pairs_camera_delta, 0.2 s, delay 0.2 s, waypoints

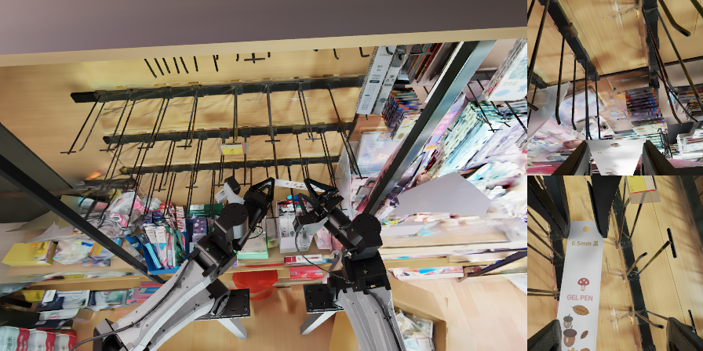R 108 40 720, -63 -67 40, 14 -60 -79, 68. L 13 26 745, 46 -68 57, 21 -54 -82, 33. Camera 1420, -2 -56 -83

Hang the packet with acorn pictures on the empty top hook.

R: position x=+0 y=+3 z=+0 rotation rx=+2.9 ry=+0.3 rz=-1.7 grip=+1 | L: position x=+5 y=-9 z=-14 rotation rx=-1.7 ry=+5.6 rz=+0.0 grip=-5
